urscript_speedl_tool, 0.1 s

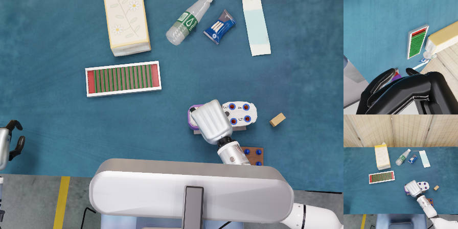R 85 972 165, -37 93 1, -50 -21 84, 23, tips -22 103 112, -42 122 137, -43 79 92, -54 79 74, -68 84 61. L -414 931 125, 62 67 40, -6 -47 88, 16, tips 28 98 114, 53 115 133, 49 78 87, 63 78 74, 72 83 55. Camera 1117, 0 98 19, 100 0 0

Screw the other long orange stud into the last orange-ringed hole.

speedl(in_tool([0.178, 0.044, -0.023, -0.25, 0.54, -0.45]), a=5) # right
rq_move(181) # right
set_thumb([0.000, 0.000, 0.000]) # right
set_index([0.000, 0.000, 0.000]) # right
set_middle([0.000, 0.000, 0.000]) # right
set_ring([0.000, 0.000, 0.000]) # right
set_little([0.000, 0.000, 0.000]) # right
speedl(in_tool([0.000, 0.000, 0.000, 0.00, 0.00, 0.00]), a=5) # left
rq_move(209) # left
set_thumb([0.000, 0.000, 0.000]) # left
set_index([0.000, 0.000, 0.000]) # left
set_middle([0.000, 0.000, 0.000]) # left
set_ring([0.000, 0.000, 0.000]) # left
set_little([0.000, 0.000, 0.000]) # left
